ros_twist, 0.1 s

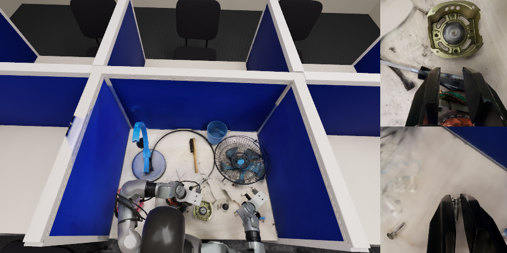R 222 -394 33, 39 -56 -73, -76 -64 8, 8. L 190 -62 100, -15 -46 -87, -95 30 1, 22. Camera 56 -48 1059, 49 2 -87, 7 -100 1

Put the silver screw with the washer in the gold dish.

right_twist: {linear: {x: -0.025, y: 0.079, z: 0.015}, angular: {x: -0.02, y: 0.06, z: 0.48}}
right_gripper: {position: 0.000}
left_twist: {linear: {x: 0.097, y: 0.087, z: 0.042}, angular: {x: 0.01, y: 0.08, z: -0.24}}
left_gripper: {position: 0.024}
